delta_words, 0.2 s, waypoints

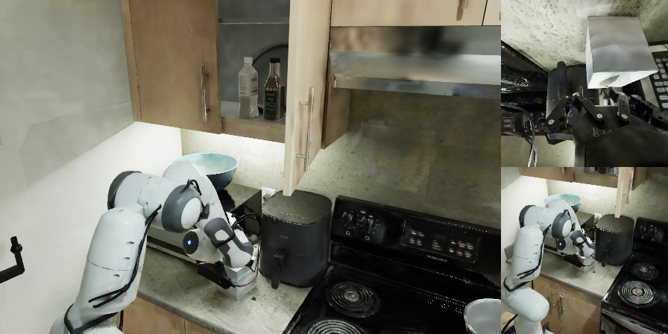R -24 815 1209, 46 61 64, -79 -4 61, 66. Camera 965, 0 35 94, 100 0 0

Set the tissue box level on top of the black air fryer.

R right 5 down 27 away 10 tipaway 1 cw 1 close 1
